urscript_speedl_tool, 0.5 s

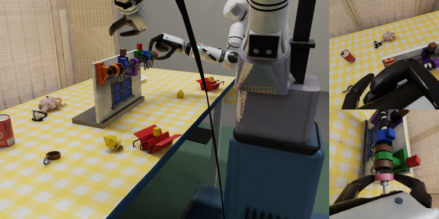R -42 199 1134, -71 53 -45, -69 -66 30, 31, tips -7 73 133, -6 126 140, -14 89 85, -32 88 81, -51 93 79. L -133 86 824, -67 65 36, 58 16 80, 32, tips 13 68 134, 15 122 140, 20 86 84, 37 87 77, 55 94 72. Camera 391, 0 35 93, 100 0 0

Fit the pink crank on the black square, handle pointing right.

speedl(in_tool([0.010, 0.000, 0.010, 0.01, 0.01, 0.02]), a=5) # right
rq_move(255) # right
set_thumb([0.000, 0.000, 0.000]) # right
set_index([0.000, 0.000, 0.000]) # right
set_middle([0.000, 0.000, 0.000]) # right
set_ring([0.000, 0.000, 0.000]) # right
set_little([0.000, 0.000, 0.000]) # right
speedl(in_tool([0.000, 0.000, 0.000, 0.00, 0.00, 0.00]), a=5) # left
rq_move(167) # left
set_thumb([0.000, 0.000, 0.000]) # left
set_index([0.000, 0.000, 0.000]) # left
set_middle([0.000, 0.000, 0.000]) # left
set_ring([0.000, 0.000, 0.000]) # left
set_little([0.000, 0.000, 0.000]) # left
